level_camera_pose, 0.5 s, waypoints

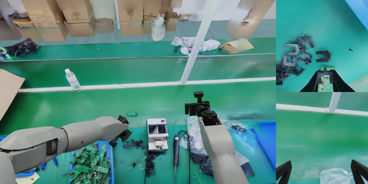R 345 719 441, 5 63 78, 99 -13 4, 89. L -94 929 309, -1 100 -2, -82 0 58, 21. Base. Camera 979, 0 80 60, 100 0 0
R586680360505563578599487504089 L476732327499600498418500558021 B500500500

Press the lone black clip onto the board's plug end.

L477733337498600501425498567011
